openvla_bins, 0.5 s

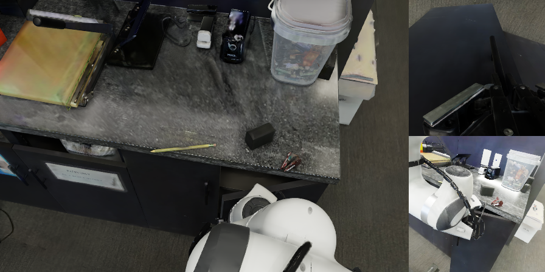R 96 255 1026, -4 31 95, -99 11 -7, 13. Camera 1110, 0 -56 -83

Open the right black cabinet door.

152 168 101 125 117 110 0
